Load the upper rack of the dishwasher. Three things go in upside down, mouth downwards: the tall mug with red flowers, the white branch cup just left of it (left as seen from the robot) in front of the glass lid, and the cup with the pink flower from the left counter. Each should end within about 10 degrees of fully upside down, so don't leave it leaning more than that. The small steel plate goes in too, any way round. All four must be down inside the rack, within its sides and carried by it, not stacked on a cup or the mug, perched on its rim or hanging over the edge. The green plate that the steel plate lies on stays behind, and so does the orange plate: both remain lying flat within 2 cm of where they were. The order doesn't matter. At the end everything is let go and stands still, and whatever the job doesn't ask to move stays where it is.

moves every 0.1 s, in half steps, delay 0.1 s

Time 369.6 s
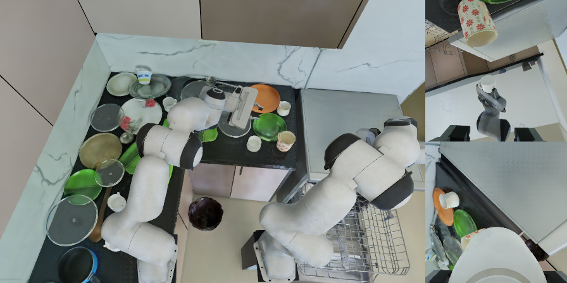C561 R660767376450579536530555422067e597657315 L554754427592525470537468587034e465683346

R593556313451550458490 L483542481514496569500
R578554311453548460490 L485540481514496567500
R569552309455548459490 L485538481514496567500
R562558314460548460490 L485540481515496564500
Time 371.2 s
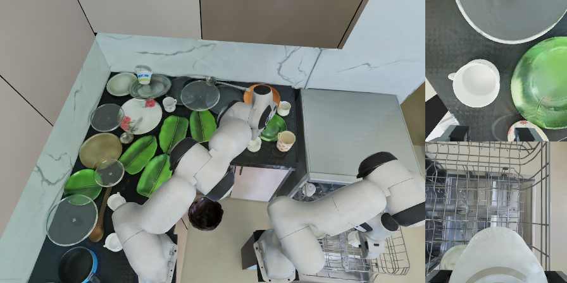C561 R670840299503600494496494400067e635690309 L559780418509599494559500581034e492686328

R499728496509504504490 L491524514507498529500
R506718509511506503490 L490516517505498521500
R510708514511508502490 L490512517504498516500
R513682511508510500490 L485508516503496512500
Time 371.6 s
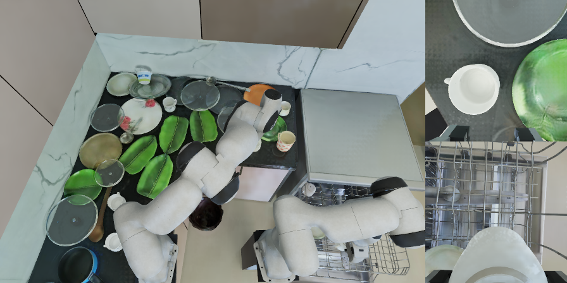C561 R668864299499600497495497400067e645711303 L561782418502600496560502580034e495689327

R514660509507510496490 L482504512502496508500
R516628506505510497490 L480504511500494508500
R515604503505510495490 L478502510500494508500
R516580500503508495490 L478502510500494508500
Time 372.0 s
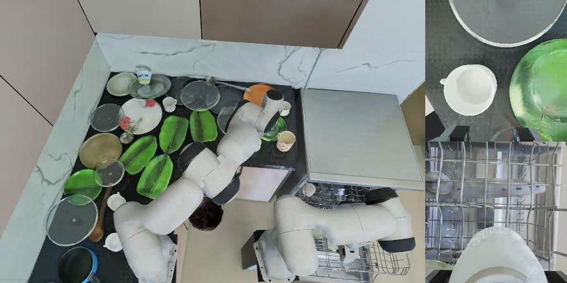C561 R667882300497600499494499400067e648728301 L561782419501600497560501580034e496691328

R516566496503508495490 L477502508500494508500
R516550496503508495490 L483502506499496506500
R513538495501508496490 L488502503
R511530493501508496490 L496502501
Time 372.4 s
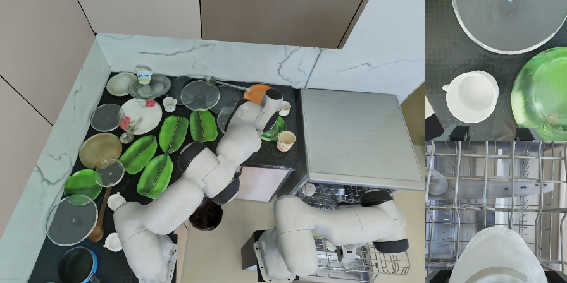C561 R668887301498600499494499400067e648734301 L558782420498600497558503581034e495691328

R509524494501506496490
R507524494501506498490
R505522495501506498490
R502522493501506498490
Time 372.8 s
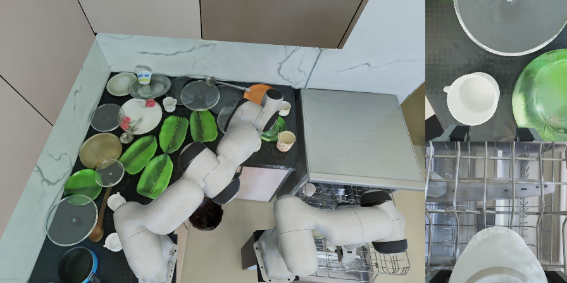C561 R669888301499600499492499400067e648736301 L558782420498600497558504582034e496691328

R502516493
R501510498
R503502503
R502498508
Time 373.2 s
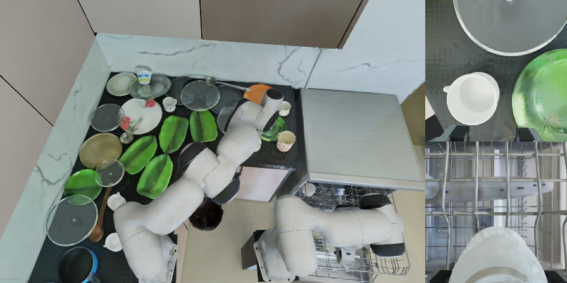C561 R669891299500600499490499400067e648738299 L558782420498600497558504582034e496691328

R502494508
R499494504
R498496500
R498496499
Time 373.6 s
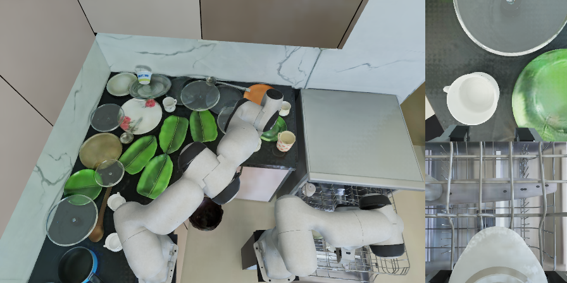C561 R669890300500600500490500400067e648739299 L558782420498600497558504582034e496691328

R498496499
R498496499
R498496499
R498496499
R498496499
R498496499
R498496499
R500496498
R500496498
R500496498
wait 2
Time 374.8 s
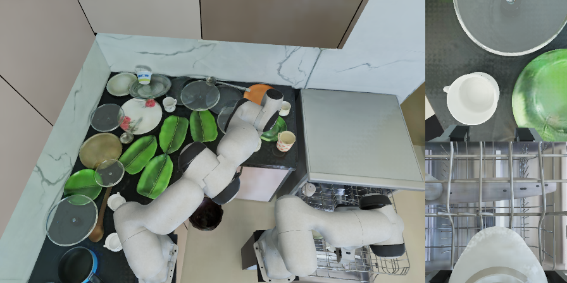C561 R669890300500600500490500400067e648738299 L558782420498600497558504582034e496691328

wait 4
R500506502 L501510504501500498500
R500512502 L502520508503500497500
R500516500500500500514 L498550511
R502518500500500500512 L495578514503500495500
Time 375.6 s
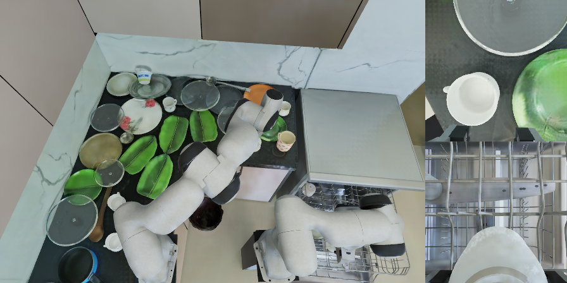C561 R669890300500600500491500400067e648738299 L558784420497600497558504582034e496692328

R502518500500500500512 L492596510
R502518500500500500505 L493602506
R502504500 L495590503501500496500
R502490500 L500576500
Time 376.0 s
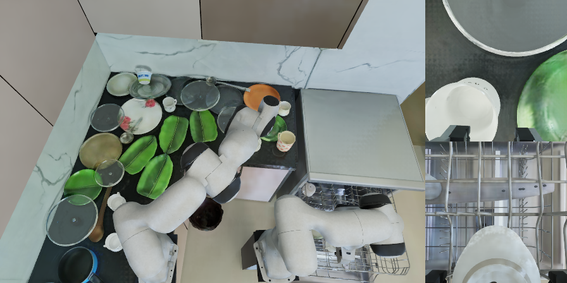C561 R669890300500600499491499400078e648737299 L556798420496600498558504582034e497697330

R500462500 L502556500499500496500
R498434500502504501500 L504540501
R492390502503506503500 L505522505
R485356506505508505500 L508512508501500494500
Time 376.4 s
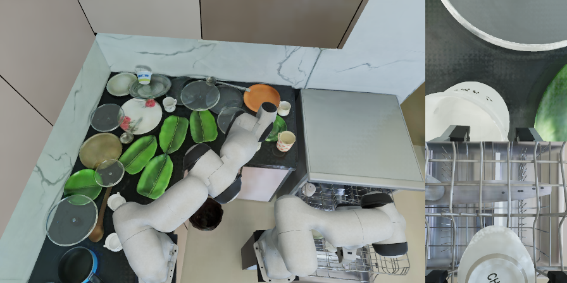C561 R670884300500600499491499400078e648730299 L555805419495600496558506582034e498701331

R481322515508510508500 L509506510501500494466
R477300526511512512500 L510504508501500494466
R485286539512510514500 L508504508501500494482
R492280545510506514500 L508504506501500494493
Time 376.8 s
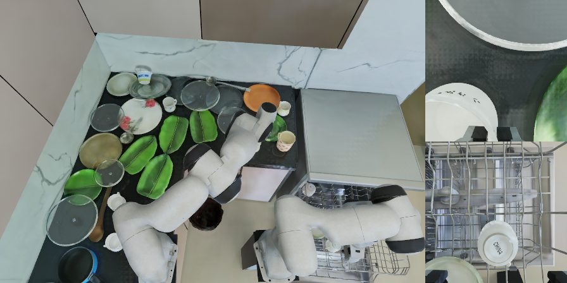C561 R670860301497600502488502401078e644708303 L555805419495600496558506582006e498702332

R501276547505500511500 L508502506501500496493
R505278546498498511500 L505502503501500496493
R503282547497494511500 L502490500500500498493
R498288544497492511500 L499478496
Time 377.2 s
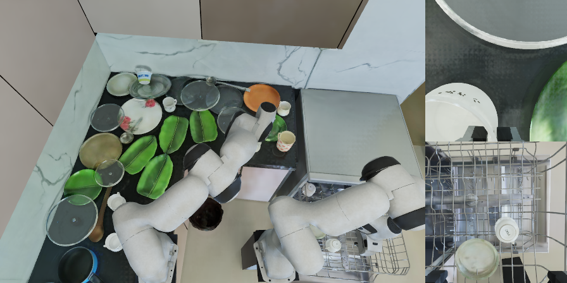C561 R674828308493600502490501400078e627680313 L556805420497600497558504582007e498702332

R488300554503488514500 L494452493496500501493
R481308566510484516500 L490428492
R470324596524480521500 L478388493489498498493
R463336620535476525500 L466356494485496497493
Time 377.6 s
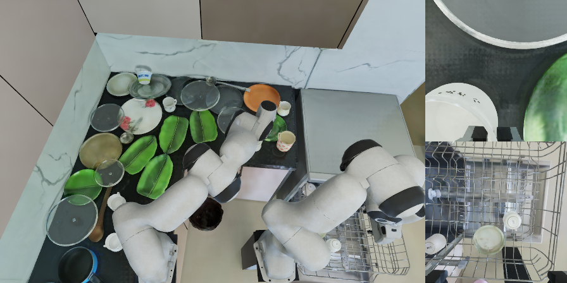C561 R673800318486599505498504400078e607661313 L557801421499600496558504582007e496699332

R452358649546472528500 L462336495481490488493
R448376667553466531500 L461330493477484483493
R445394682555460534500 L474346486468476469493
R445410690558458535500 L489366478461470458493
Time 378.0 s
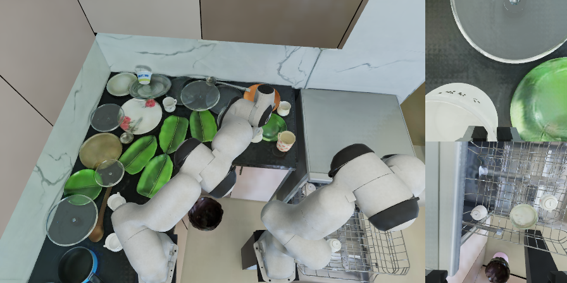C561 R664779342469592525510529405078e595653306 L554778424508599488552506585007e490690333

R447420692556456536500 L498394476454462447493
R451424691556454536500 L501412477449458442493
R447426683558452535500 L499426480446456439493
R445428680560450537500 L497430478444456437493
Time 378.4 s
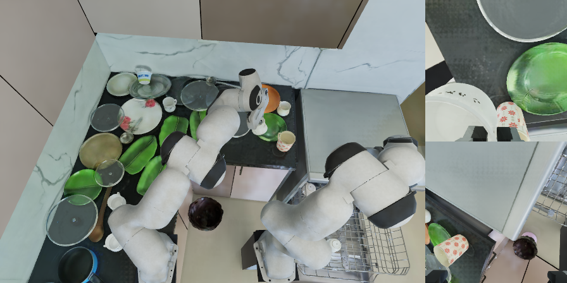C561 R652764369445574539520557420078e594653308 L556764425542587473536512593007e481684337

R429430665563446540500 L497430478442456438493
R418430654566444542500 L496426476442456438493
R402430633566444544500 L495426472444458439493
R392430616568444545500 L493426471444458439493
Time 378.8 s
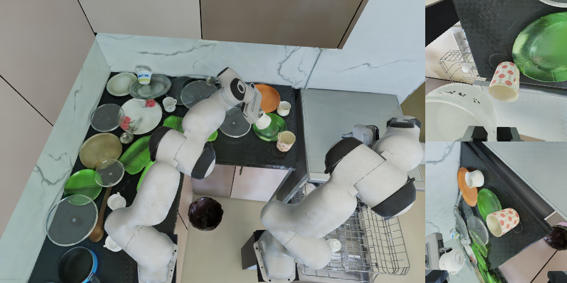C561 R636751391421548539523581447078e597656315 L557755428575558468519527594007e472682342

R382430598568446545500 L493426469444458439493
R377432587568450545500 L490428467444460437493
R372442582564454542500 L488436466447462443493
R369450581559458539500 L488444466450464448493
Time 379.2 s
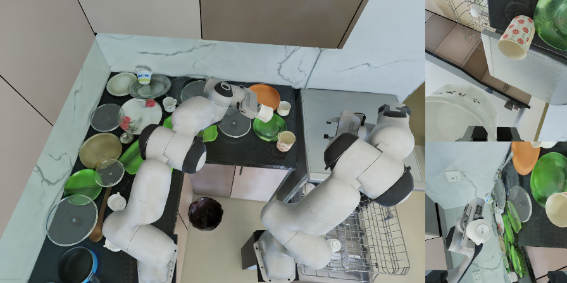C561 R614740403405518526513597480078e599660321 L557746430595521478510547588007e466680344

R372470576544468530500 L501460461458472461493
R375484569534478523500 L516472455464478472493
R391494553522486513500 L542482445475490483493
R406498535514492509500 L560490442484498492493
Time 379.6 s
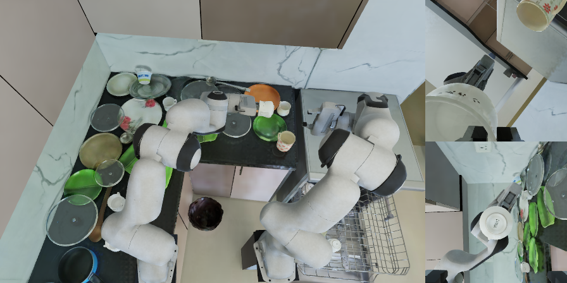C561 R593736412401504512503600496078e597661326 L559742429600499490508560579007e463678344

R434502518508496506500 L559492445491504498493
R455502509507500504500 L551496449496506501493
R479500505507504502500 L534498461497506503493
R493498506507506502500 L520500471
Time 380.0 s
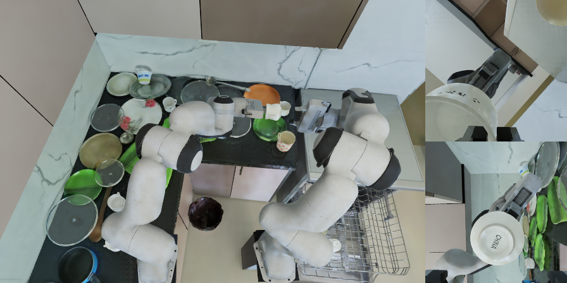C561 R583736413400501506501600496078e595662328 L566741424599496489511562578007e465678343

R500496508508506500500 L511500477
R502496510508506500500 L507500480
R503496512508506500500 L507500480
R503496512508506500500 L507500480
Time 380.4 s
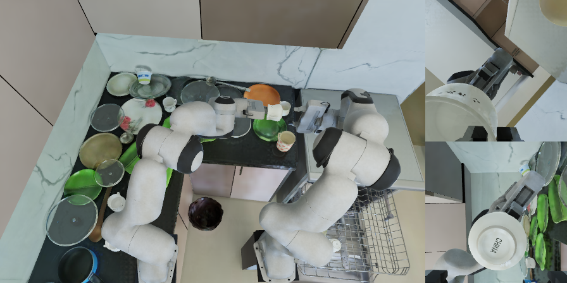C561 R583736413400501507500600497078e595661328 L566741424599496489511562578007e465678343

R502498510506506501500 L507500480
R501498506504504501500 L506500482
L501498487
L496496493
